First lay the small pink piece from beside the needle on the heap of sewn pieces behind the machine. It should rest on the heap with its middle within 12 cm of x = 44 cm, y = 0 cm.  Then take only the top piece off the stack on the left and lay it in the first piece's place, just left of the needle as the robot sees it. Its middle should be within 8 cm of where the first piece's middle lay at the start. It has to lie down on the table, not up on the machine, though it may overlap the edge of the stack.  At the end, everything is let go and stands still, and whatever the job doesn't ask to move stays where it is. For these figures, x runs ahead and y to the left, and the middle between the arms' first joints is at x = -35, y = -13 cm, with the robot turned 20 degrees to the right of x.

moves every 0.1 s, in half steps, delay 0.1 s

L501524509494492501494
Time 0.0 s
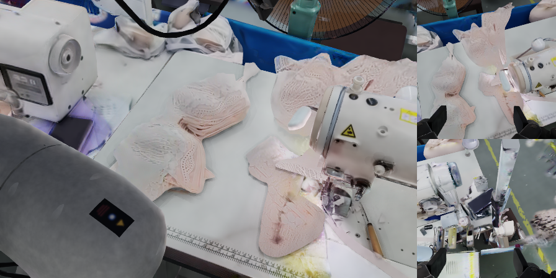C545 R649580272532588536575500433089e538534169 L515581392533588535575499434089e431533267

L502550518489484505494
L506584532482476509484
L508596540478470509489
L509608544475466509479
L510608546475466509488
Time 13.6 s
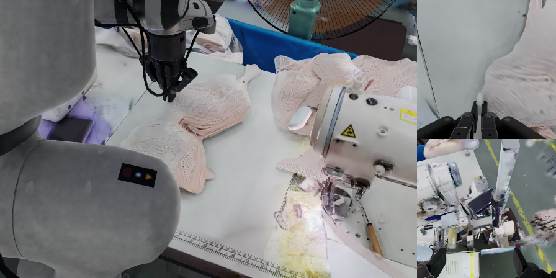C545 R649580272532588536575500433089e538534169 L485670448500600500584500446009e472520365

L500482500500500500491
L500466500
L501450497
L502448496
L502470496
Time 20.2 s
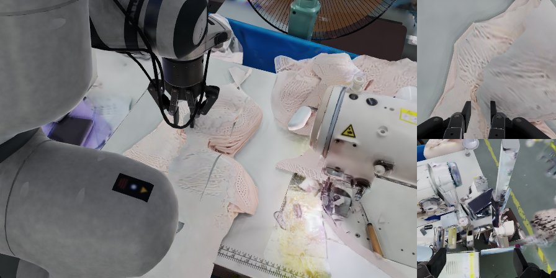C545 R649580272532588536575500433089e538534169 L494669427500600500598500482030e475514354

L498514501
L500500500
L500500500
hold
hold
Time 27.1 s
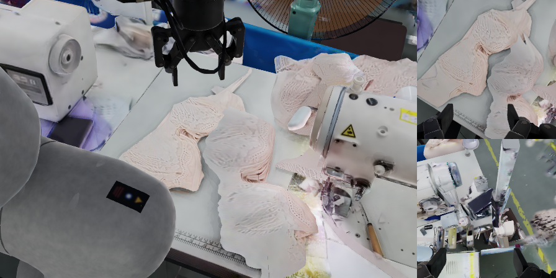C545 R649580272532588536575500433089e538534169 L501626408500600500598500521075e463506308

done
